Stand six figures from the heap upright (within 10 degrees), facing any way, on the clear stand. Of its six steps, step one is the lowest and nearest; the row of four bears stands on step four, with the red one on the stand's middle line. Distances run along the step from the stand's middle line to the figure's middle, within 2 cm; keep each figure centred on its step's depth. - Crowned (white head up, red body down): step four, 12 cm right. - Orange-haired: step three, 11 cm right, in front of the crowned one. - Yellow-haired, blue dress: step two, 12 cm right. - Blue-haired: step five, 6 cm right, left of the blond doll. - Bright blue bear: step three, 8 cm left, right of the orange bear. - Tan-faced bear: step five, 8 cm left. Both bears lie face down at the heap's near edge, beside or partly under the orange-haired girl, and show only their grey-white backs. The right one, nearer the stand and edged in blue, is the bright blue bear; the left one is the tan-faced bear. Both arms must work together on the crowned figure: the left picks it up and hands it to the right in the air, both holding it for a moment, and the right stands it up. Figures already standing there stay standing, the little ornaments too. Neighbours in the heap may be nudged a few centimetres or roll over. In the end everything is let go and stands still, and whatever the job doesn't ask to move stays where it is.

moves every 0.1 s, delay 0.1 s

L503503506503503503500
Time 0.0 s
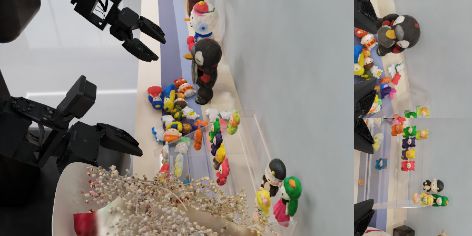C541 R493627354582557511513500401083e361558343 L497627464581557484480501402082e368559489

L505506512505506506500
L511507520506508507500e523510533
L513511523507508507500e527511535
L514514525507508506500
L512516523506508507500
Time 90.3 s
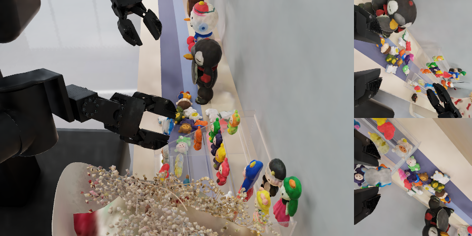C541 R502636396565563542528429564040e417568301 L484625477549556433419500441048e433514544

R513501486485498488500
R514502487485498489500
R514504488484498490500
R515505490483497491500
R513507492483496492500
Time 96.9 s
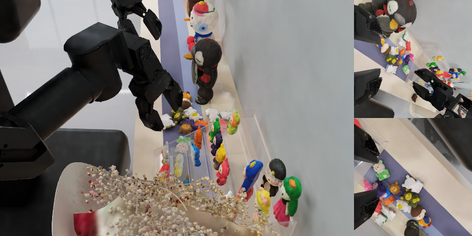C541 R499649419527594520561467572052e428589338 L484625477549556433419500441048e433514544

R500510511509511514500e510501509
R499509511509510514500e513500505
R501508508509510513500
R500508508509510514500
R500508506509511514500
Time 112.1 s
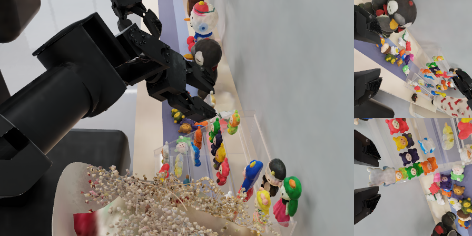C541 R525614392569566530499461592039e445557296 L484625477549556433419500441048e433514544

R518510493488497486500
R517510493488497487500
R514512494488497487500
R512512496488497486500
R507516497489496488500
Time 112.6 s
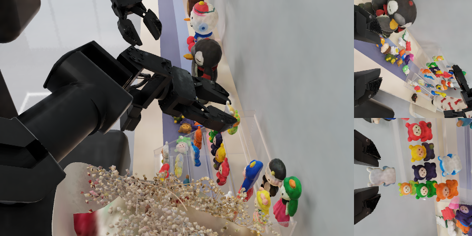C541 R535618389584551521486484598039e447561300 L484625477549556433419500441048e433514544

R504516498489496489500
R502516498494498494500
R501515499
R501512499
R501510500
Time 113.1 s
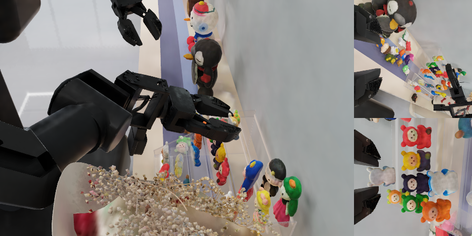C541 R537624388588543519480497598039e446565303 L484625477549556433419500441048e433514544

R500507501
R500505501
R500506501
R500505500
R500506500
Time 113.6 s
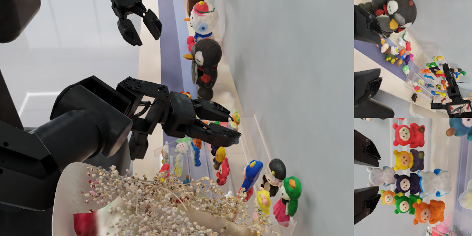C541 R537628388588543519480497598039e446567304 L484625477549556433419500441048e433514544

R501506501
R500505501
hold
hold
hold
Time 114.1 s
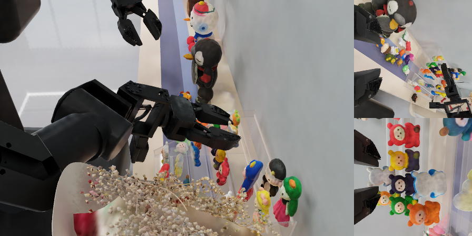C541 R537630388588543519480497598039e446567305 L484625477549556433419500441048e433514544

R500502501
R501505500
R501506500
R500506499
R500505500
R500506500
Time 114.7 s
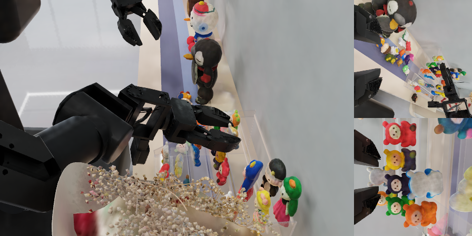C541 R537632388588542519480497598039e446568306 L484625477549556433419500441048e433514544

R500506500
R499507500
R499508499
R500500500500500500500
R500500500
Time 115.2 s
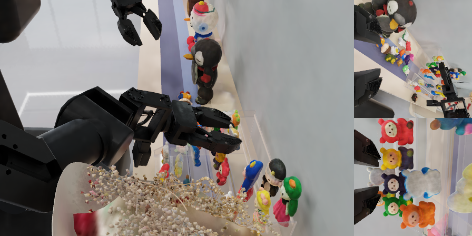C541 R538633388589541519480496598039e446569307 L484625477549556433419500441048e433514544

hold
hold
hold
R500501500500500500514
R500501500500500500513
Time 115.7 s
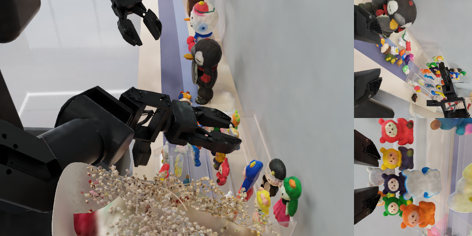C541 R538633389589541519480496598040e446569307 L484625477549556433419500441048e433514544

R500500500500500500511
R500500500500500500505
hold
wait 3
R495496499
R489491498
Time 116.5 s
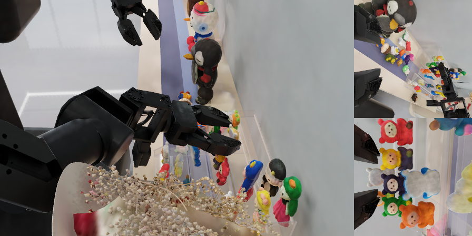C541 R538633388589541519480496598051e446569307 L484625477549556433419500441048e433514544

R486490497
R487490498
R488490498
R490490499
R491491499
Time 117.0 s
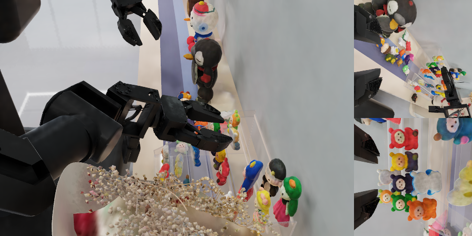C541 R532628387589541519481496598051e444566303 L484625477549556433419500441048e433514544

R492491499
R492491499
R493491499
R494492499
R495493499
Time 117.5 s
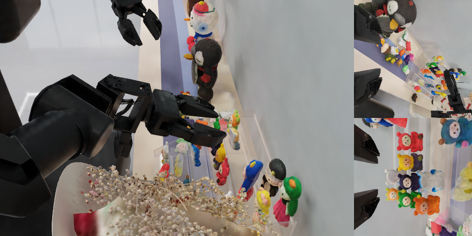C541 R529624386589541519480496598051e442564301 L484625477549556433419500441048e433514544

R495494499
R495494499
R497496499
R499498500
hold
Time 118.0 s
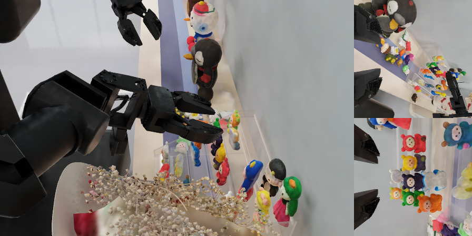C541 R527622386589541519480496598051e442563299 L484625477549556433419500441048e433514544

hold
hold
hold
hold
hold
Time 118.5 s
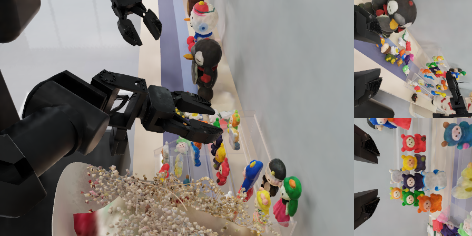C541 R527622386589541519480496598051e442563299 L484625477549556433419500441048e433514544

hold
hold
hold
hold
hold
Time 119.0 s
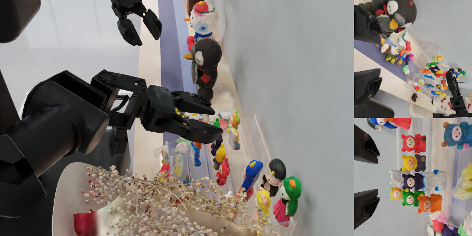C541 R527622386589541519480496598051e442563299 L484625477549556433419500441048e433514544

hold
hold
hold
hold
hold
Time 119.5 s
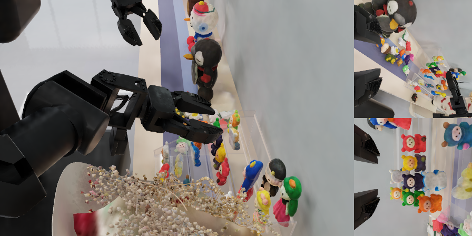C541 R527622386589541519480496598051e442563299 L484625477549556433419500441048e433514544

done
